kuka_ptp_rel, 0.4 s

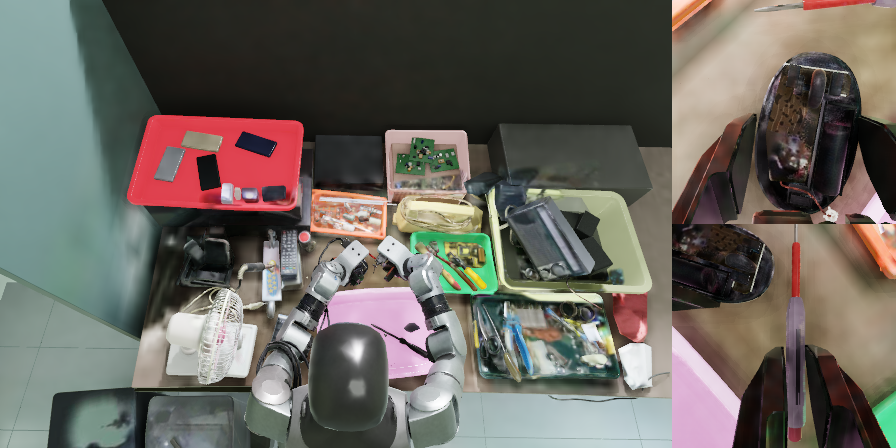R joints -60 -26 22 27 -5 49 59, 372 -100 70, 31 43 -85, 80 -60 -1, 10. L joints -61 3 -19 31 5 62 -28, 369 -11 40, 39 -40 -83, -70 -71 2, 57. Camera -29 35 1148, 43 0 -90, 5 -100 2

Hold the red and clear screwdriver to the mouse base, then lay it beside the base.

R: PTP_REL {A1 -2.86, A2 5.94, A3 -0.99, A4 23.62, A5 -0.36, A6 -18.14, A7 -6.50}
R: GRIP(0.0)
L: PTP_REL {A1 -1.16, A2 -1.48, A3 1.37, A4 11.37, A5 -0.11, A6 -9.67, A7 1.61}
L: GRIP(16.3)
